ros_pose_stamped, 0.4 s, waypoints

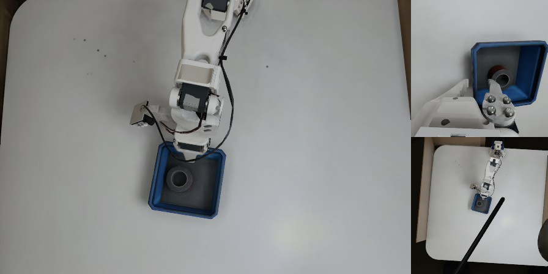R 281 -71 61, 17 -5 -98, 96 -21 18, 25. Camera 363 -49 590, -19 0 -98, 4 100 -1
pose: {position: {x: 0.2815, y: -0.0714, z: 0.0612}, orientation: {x: 0.775, y: 0.625, z: 0.051, w: 0.076}}
gripper: {position: 0.0254}

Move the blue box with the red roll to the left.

pose: {position: {x: 0.2902, y: -0.0734, z: 0.0569}, orientation: {x: 0.776, y: 0.627, z: 0.041, w: 0.061}}
gripper: {position: 0.0119}
